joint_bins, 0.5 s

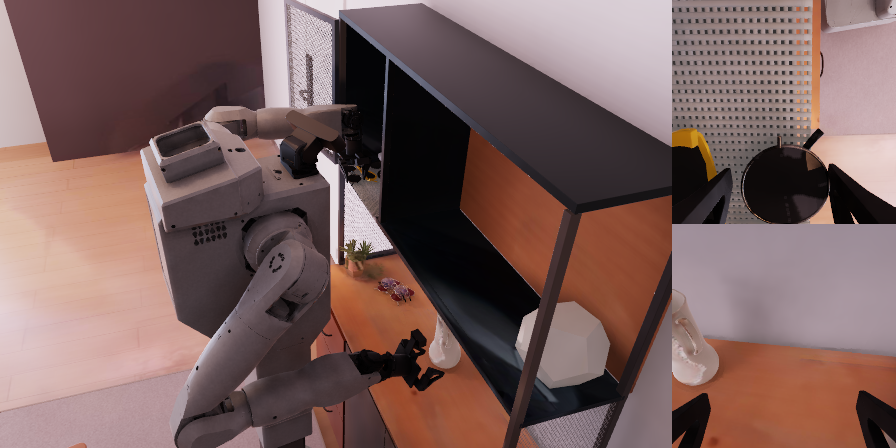R joints 44 -3 -3 133 -4 -20 1, 366 -238 303, 93 2 -36, 2 -100 0, 89. L joints 35 84 -35 -105 5 9 89, 475 464 488, -3 -17 -98, -99 15 0, 59. Torso joints -65. Base. Head 17 58. Camera -326 -1144 1521, 34 75 -56, 91 -41 0

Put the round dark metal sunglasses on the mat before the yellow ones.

128 128 128 128 128 128 128 252 131 151 132 112 148 131 116 170 128 128 128 128 128 128
